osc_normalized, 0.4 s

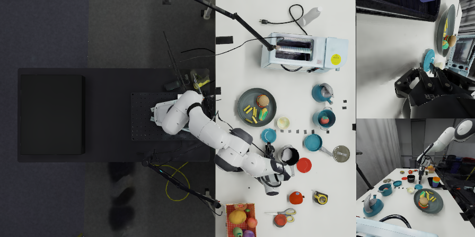R 560 -201 28, 14 74 -65, 12 64 76, 31. Camera -50 -53 1992, 2 1 -100, 100 -1 2

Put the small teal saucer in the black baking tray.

[0.010, 0.055, -0.050, 0.000, 0.000, 0.000, 0.31]
